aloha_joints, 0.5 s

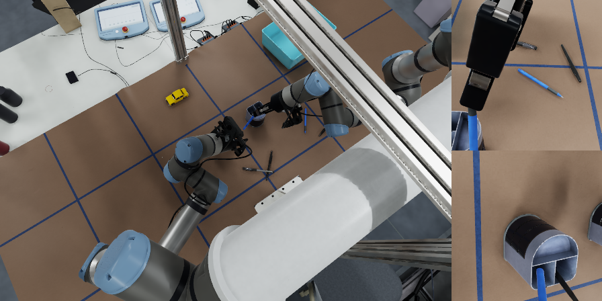R joints 29 -62 122 -76 96 -100, 404 -56 287, 35 45 -82, -1 88 48, 7. L joints -36 -114 -116 -132 -124 -2, 348 58 307, -1 -71 -71, -100 1 0, 32. Camera 61 329 1361, 25 -17 -95, -56 -83 0
[-0.623, -1.984, -2.028, -2.308, -2.168, -0.028, 0.37, 0.500, -1.079, 2.135, -1.324, 1.679, -1.742, 0.08]

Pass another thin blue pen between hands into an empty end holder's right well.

[-0.622, -1.985, -2.028, -2.308, -2.168, -0.028, 0.36, 0.727, -0.851, 1.911, -1.851, 1.865, -2.055, 0.01]
